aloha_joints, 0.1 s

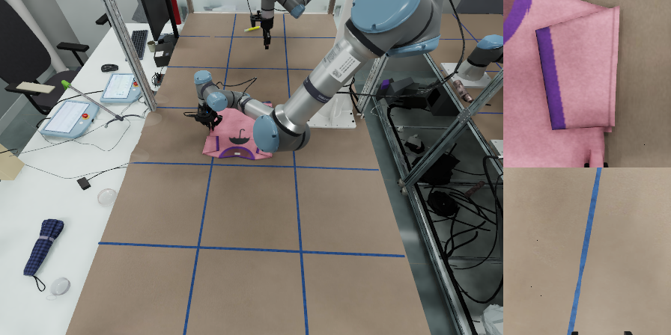R joints 41 -98 125 -81 117 48, 345 -435 141, 0 0 -100, 16 -99 0, 44. L joints -45 -140 -62 -106 -119 -144, 630 171 25, 1 0 -100, 100 -5 1, 12. Camera 379 1116 1001, 3 -58 -81, -100 -3 -1
[-0.778, -2.445, -1.078, -1.842, -2.079, -2.513, 0.13, 0.721, -1.707, 2.190, -1.415, 2.047, 0.838, 0.50]

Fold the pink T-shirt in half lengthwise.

[-0.762, -2.321, -1.419, -1.724, -1.948, -2.566, 0.00, 0.721, -1.707, 2.190, -1.415, 2.047, 0.838, 0.50]
